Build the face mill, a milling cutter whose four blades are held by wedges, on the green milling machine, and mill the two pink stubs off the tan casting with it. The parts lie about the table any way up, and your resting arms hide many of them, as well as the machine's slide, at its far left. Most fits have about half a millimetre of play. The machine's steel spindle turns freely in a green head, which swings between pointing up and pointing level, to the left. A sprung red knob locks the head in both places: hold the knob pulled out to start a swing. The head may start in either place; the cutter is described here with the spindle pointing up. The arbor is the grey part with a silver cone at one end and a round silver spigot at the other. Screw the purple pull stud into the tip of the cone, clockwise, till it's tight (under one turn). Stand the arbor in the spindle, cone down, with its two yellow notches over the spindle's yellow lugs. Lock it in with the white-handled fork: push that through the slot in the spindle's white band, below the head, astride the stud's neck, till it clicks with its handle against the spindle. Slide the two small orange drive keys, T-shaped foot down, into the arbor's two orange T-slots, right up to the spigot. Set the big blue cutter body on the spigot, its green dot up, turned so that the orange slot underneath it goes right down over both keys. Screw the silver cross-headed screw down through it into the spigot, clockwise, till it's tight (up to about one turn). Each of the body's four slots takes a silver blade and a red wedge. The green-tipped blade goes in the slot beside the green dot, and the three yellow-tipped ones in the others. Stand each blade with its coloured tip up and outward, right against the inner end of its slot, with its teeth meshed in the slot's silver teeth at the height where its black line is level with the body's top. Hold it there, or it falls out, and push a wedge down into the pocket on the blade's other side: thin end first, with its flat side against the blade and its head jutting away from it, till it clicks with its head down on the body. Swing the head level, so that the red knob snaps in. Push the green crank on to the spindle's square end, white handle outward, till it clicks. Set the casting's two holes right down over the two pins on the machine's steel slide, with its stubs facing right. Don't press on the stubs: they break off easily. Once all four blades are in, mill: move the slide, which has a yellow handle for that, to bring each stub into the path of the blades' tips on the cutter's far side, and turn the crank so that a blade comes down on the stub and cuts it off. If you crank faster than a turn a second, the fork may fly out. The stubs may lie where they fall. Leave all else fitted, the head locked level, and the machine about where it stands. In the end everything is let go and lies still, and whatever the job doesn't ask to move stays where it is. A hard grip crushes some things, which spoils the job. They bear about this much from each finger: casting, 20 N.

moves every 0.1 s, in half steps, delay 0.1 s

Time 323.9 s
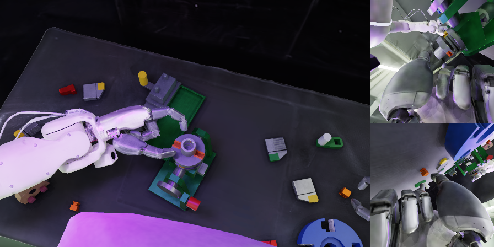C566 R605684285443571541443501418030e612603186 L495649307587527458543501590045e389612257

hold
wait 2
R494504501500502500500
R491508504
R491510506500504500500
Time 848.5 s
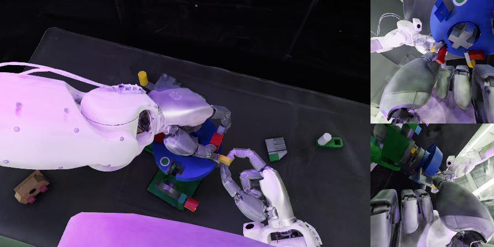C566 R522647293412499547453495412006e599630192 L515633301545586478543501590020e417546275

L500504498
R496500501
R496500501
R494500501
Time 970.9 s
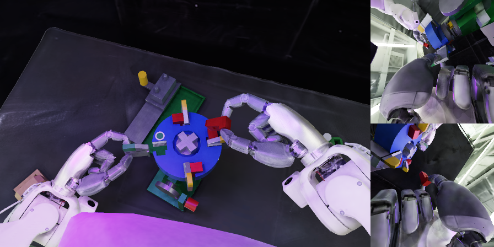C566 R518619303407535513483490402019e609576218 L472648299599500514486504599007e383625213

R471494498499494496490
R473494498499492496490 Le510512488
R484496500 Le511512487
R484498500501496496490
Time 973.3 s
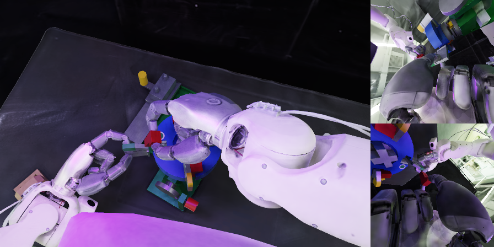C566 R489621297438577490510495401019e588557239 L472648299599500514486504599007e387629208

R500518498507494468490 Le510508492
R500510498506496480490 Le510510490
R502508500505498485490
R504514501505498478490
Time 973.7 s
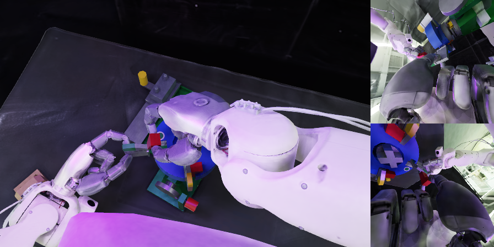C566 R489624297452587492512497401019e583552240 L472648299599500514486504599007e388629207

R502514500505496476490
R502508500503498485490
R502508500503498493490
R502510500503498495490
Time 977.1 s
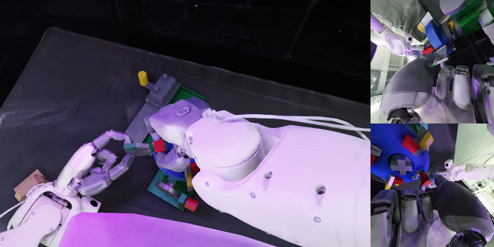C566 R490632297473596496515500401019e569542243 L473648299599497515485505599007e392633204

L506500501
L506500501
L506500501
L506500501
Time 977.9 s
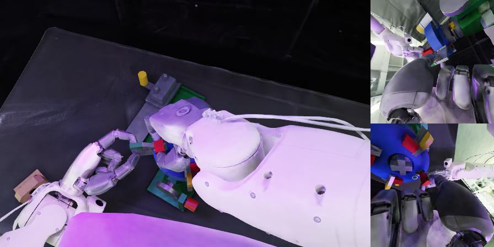C566 R490632297473596496515500401019e569542243 L476648300599497515485505599007e393634205

L506500501
L506500501
L506500501
L508500500
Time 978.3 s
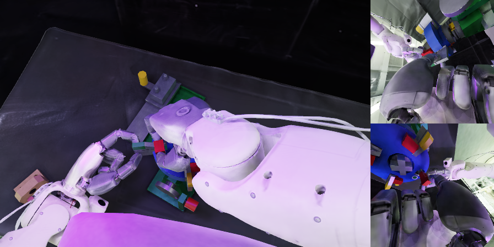C566 R490632297473596496515500401019e569542243 L477648300599497515485505599007e394635205

L507500503e511508495
L507500503e511508495
L508500500
L508500500
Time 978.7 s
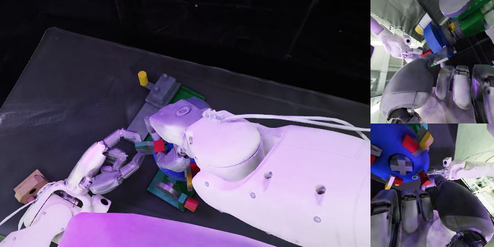C566 R490632297473596496515500401019e569542243 L479648300599497515485505599007e395636205

L506500501
hold
hold
hold
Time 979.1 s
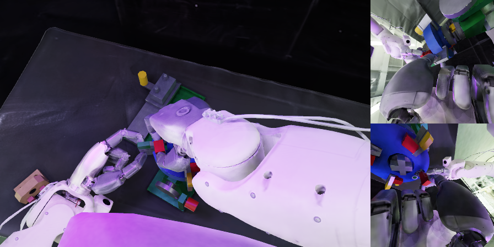C566 R490632297473596496515500401019e569542243 L480648300599497515485505599007e396636205

hold
R500502500502504500490 L503500503
R498506502504506501490 L505500505
R498504502504504501490 L503500503
R500506500505506503490 L502500502
R498506502505508503490 L504500501
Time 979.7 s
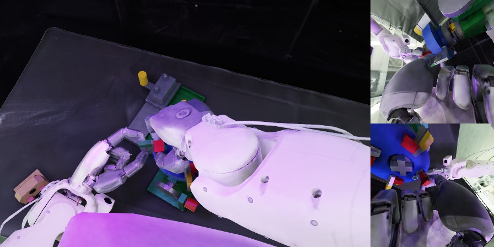C566 R489633297473596499512502401019e569542243 L480648301599497515485505599007e396637206

R500506502502506502490e481488498
Re481484496 L504500499
L506500501
hold
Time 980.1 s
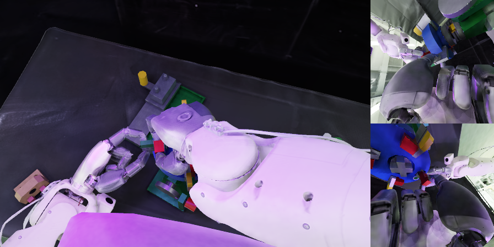C566 R490634297471596501509504400019e566541243 L481648301599497515485505599007e396637206

hold
hold
hold
R500500502
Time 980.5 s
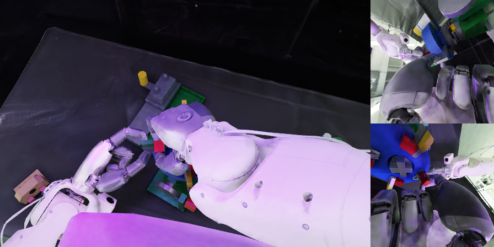C566 R489634297471596501509504400019e566541243 L481648301599497515485505599007e397637206

R498502502
hold
hold
hold
hold
R500500502
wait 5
R500502500
R500506500
R500506500
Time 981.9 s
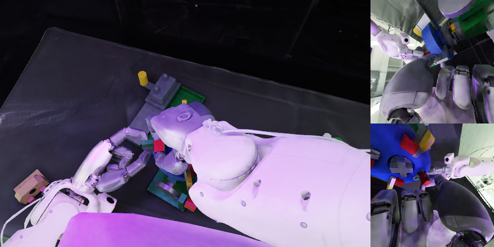C566 R489634298471596501509504400019e566541243 L481648301599497515485505599007e397637206

R500504500
R500504502
R500506502
R500508500
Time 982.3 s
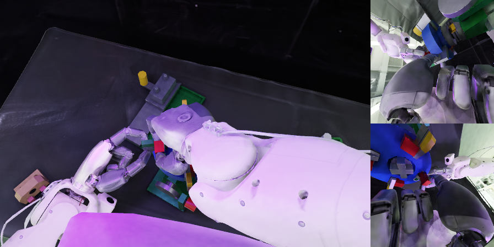C566 R489636298471596501509504400019e566542244 L481648301599497515485505599007e397637206

R500504500e490494500
R500504500e490494500
R500506500
R500508500
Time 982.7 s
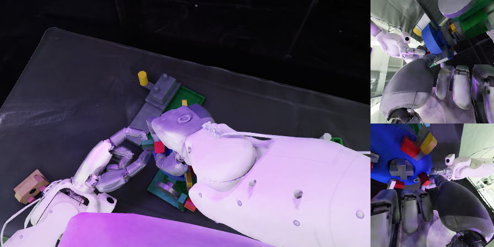C566 R489637298471596501509504400019e564541244 L481648301599497515485505599007e397637206

R500504500
hold
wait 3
R500502500502498500515
R500502500502498500515
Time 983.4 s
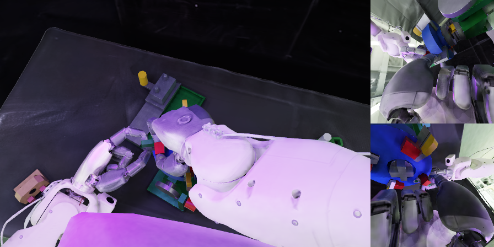C566 R489637298471596502509505401019e564542244 L481648301599497515485505599007e397637206

R500500500500500500512
hold
hold
hold
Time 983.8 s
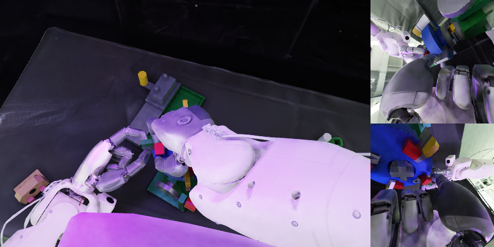C566 R489638298471596502510505401028e564541244 L481648301599498516485505599007e397637206

hold
R500484500
R500468500
R498478500
R498494500
hold
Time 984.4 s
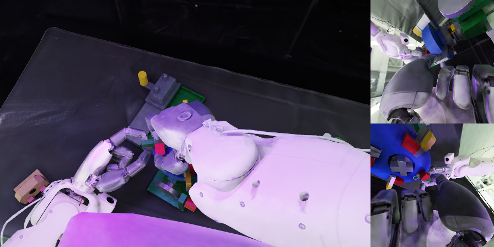C566 R489634298472596502509505401029e565540243 L481648301599497515485505599007e397637206

hold
R496500501
R494500501
R494502499
R496502499
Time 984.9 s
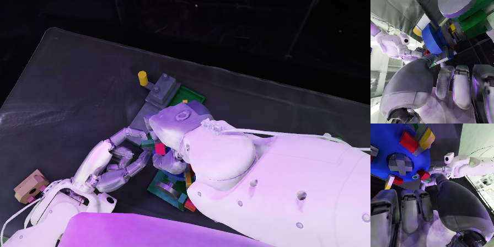C566 R489634298472596502509505401029e564540243 L481648301599497515485505599007e397637206

R498500500498502500470
R500500500498502500470
hold
hold
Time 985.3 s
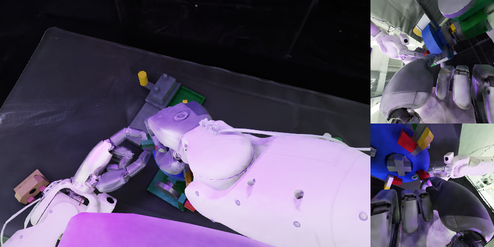C566 R488634298471596501509504400000e564540243 L481648301599497515485505599007e397637206

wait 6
R500502500
R500506500
R500506502
R500506500
R498506500
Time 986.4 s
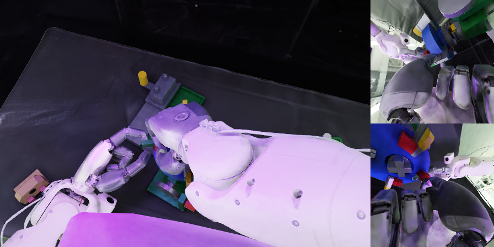C566 R488635298471596501509504400000e564541244 L481648301599497515485505599007e397637206

R500506500
R500506500
R500506500
R500506500
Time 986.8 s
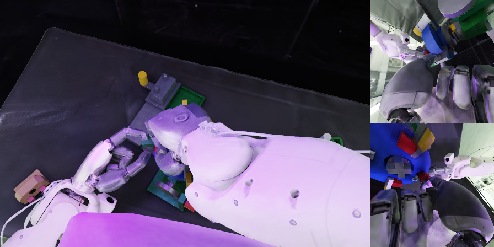C566 R488636298471596501509504400000e564541244 L481648301599497515485505599007e397637206

R500506500
R500508500
R500508500
R500508498
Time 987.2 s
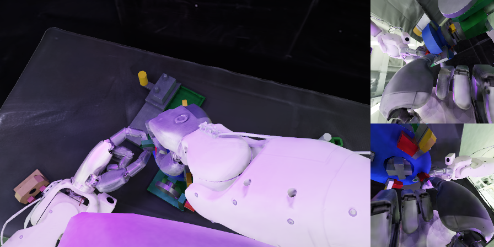C566 R488637298471596502508504400000e563542245 L481648301599497515485505599007e397637206

R502508498
R502506498
R500508498
R500510498
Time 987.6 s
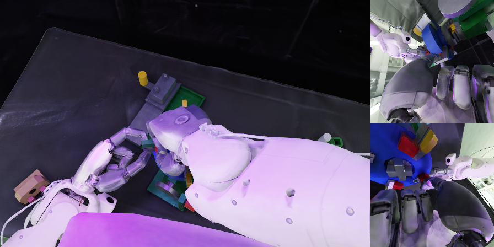C566 R488638298471596502508505400000e563542245 L481648301599497515485505599007e397637206

R500500500
R500500500500500500500
R500500500
hold
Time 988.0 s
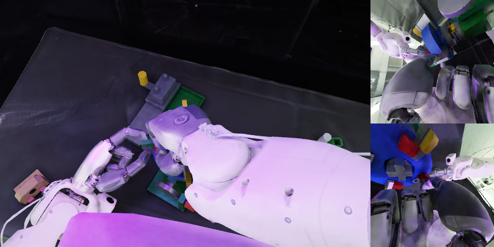C566 R488638298471596502508505400000e563542246 L481648301599497515485505599007e397637206

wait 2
R502502498
R501506496
R501506496
R501506496
R503508493
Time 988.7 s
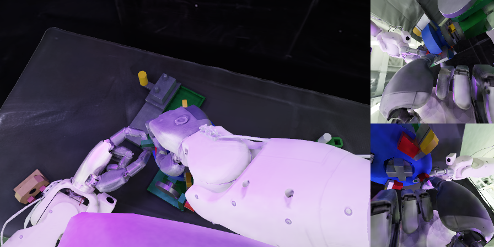C566 R488638298470595503508505400000e563542246 L481648301599497515485505599007e397637206

R503508493
R503508493
R503508493
R503508493
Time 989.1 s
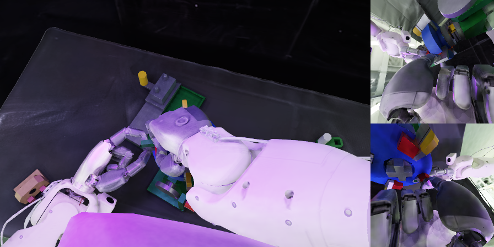C566 R488638298470595503508506401000e563543246 L481648301599498515485505599007e397637206

R503508493
R503508493
R503508493
R503508493
R503508493
R503508495
R503508495
R503508495
R503508495
R505508495
R505506495
R503506495
R503508495
R505508495
R503508495
R503508495 L500500498500500500517
R505508495 L500500498500500500517
R505506495 L500498500500500498510
R503506495
R503508495
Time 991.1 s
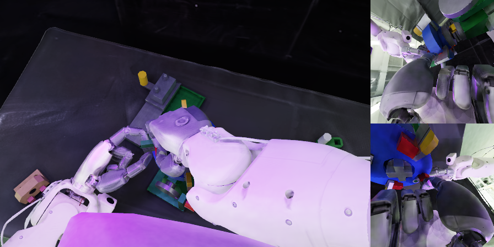C566 R488638298470595503509506401000e563543246 L481648301599497515485505599018e397637206

R503506495
R503506495
R503506495
R503506495
R503506495
R503506495
R503506495
R503506495
R503506495
R503506495
R505508495
R505510493
R503510493
R503510495
R505508495
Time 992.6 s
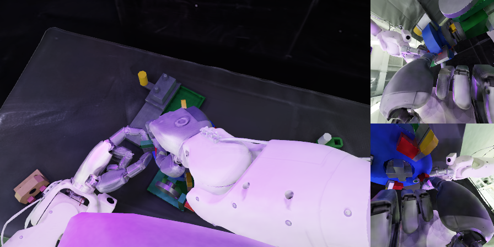C566 R488639298470595503508506401000e563543246 L481648301599497515485505599018e397637206

R505508493
R505508493
R505508493
R505508493
R505508495
R503510495
R503510495
R505508495
R505508495
R505508495
R505508495
R505510495
R505510495
R505508493
R505508493
R505508495
R505508495
R505508495
R505508495
R505510493
R505510493
R505508495
R505508495
R505508495
R505508495
R505510493
R505510493
R505508495
R505508495
R505508495
R505508495
R505510493
R505510493
R505508495
R505508495
R503508495
R503508495
R505510493
R505508493
R505508495
R505508495
R503508493
R503510493
R505508495
R505508495
R505508493
R505508493
R505508495
R505508495
R505508493
R505508493
R505508495
R505508495
R505508495
R505508495
R503502495 L496500499
R503496495 L491500498
R503494497 L489500498
R502490500 L491500498
R498488500 L493500497
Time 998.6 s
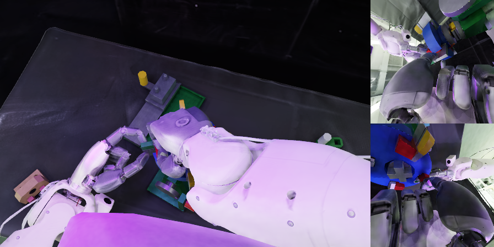C566 R489638298471596502508505400000e564542245 L480648301599497516485505599019e396637206

R498490500 L493500497
R500490500 L493500497
R500492500 L494500499
R498492500 L494500499
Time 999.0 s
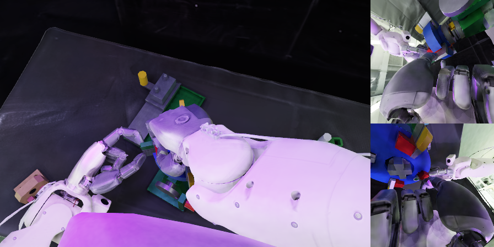C566 R488636298471596502508505400000e564541244 L478648301599497516485505599019e395636205

R498492500 L496500499
R500492500 L495500497
R500492502 L495500497
R500492500 L496500499
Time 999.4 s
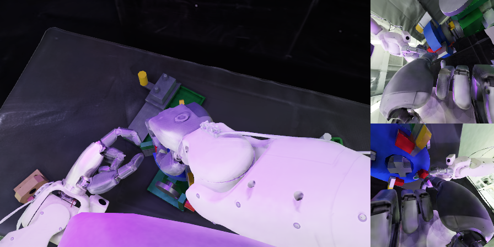C566 R488634298471596502508505400000e564540243 L477648300599497516485505599019e395635205

R498492500 L496500499
R498494500 L496500499
R500492502 L494500499
R500492502 L494500499
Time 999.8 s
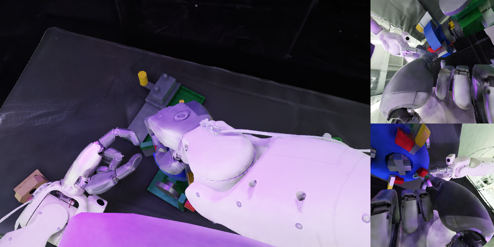C566 R488633298471596502508505400000e565540243 L476648300599497516485505599019e394635204

R500494500 L496500499
hold
hold
hold
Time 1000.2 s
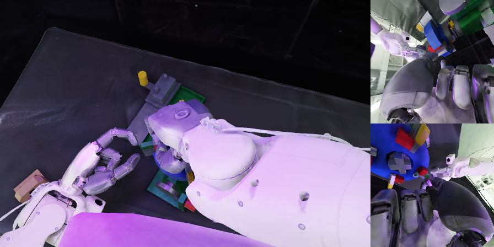C566 R488632298471596502508505400000e565540242 L475648300599497515485505599019e394635204

hold
R498502500503494503500
R498506500506492507500
R502508500506492509500
R502506498508492508500
R500506500506494507500
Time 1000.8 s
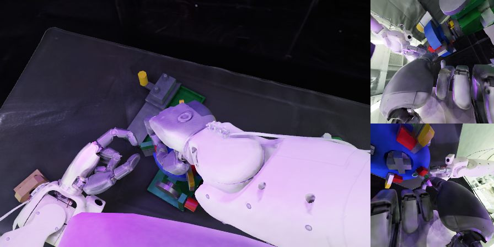C566 R488633298466594504514509401000e567541243 L475648300599497515485505599019e394635204

R500506500506494507500
R500506500508492508500
R500508498508492508500
R502508500508492508500
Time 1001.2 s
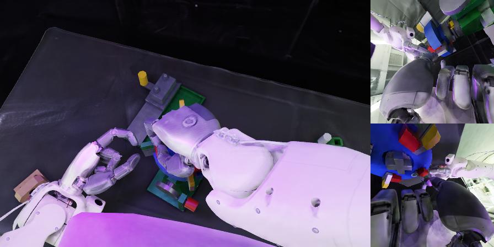C566 R488634298461592507518515403000e569543244 L475648300599497515485505599019e394634204

R500506500506494507500
hold
hold
hold
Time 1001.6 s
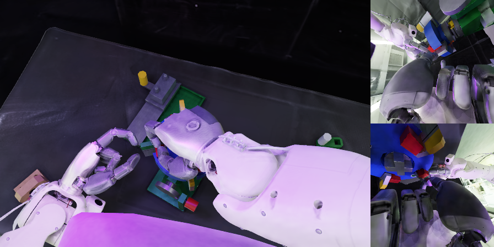C566 R488635297457590509521519404000e570545245 L475648300599497515485505599019e394634204

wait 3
R500502500
R500506500
R500506500
R500506500
R500508500
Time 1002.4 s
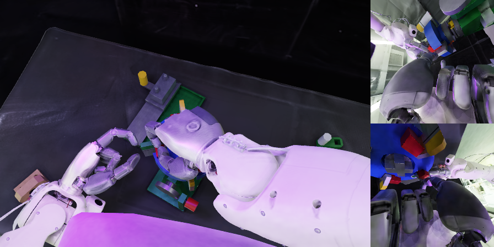C566 R488636297456590509521520404000e570546245 L475648300599497515485505599019e394634204

R500508500
R500506500
R500506500
R500508500
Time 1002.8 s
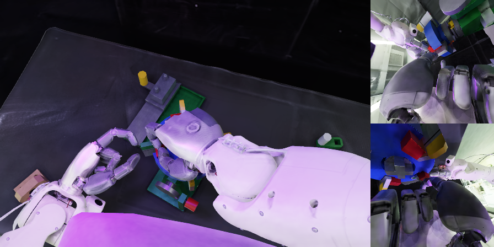C566 R488638297456590509521520404000e569546246 L475648300599497515485505599019e394634204

R500508500
R500506500
R502506500
R502508500
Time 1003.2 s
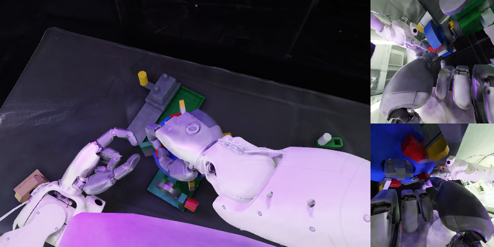C566 R488639298456589509521520404000e569547246 L475648300599497515485505599019e394634204

R500500500
R500500500
hold
hold
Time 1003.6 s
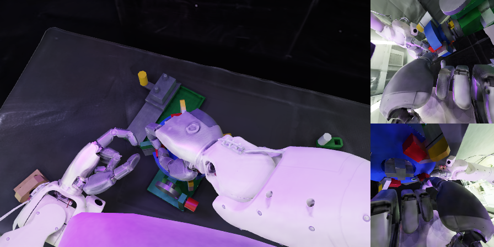C566 R488639298456590509521520404000e569547246 L475648300599497515485505599019e394634204

hold
R502504498
R501506496
R501508496
R503508495
R503508495
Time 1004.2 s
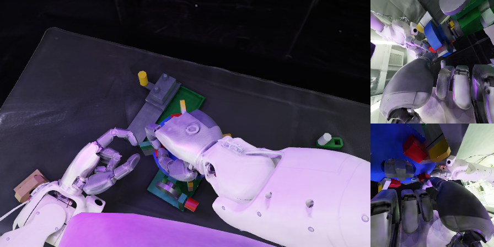C566 R488639298456589510521521404000e569547247 L475648300599497515485505599019e394634204

R503508495
R503508495
R503506495
R503506495
R503508495
R503508495
R503506497
R503508495
R503510495
R503510495
R503508495
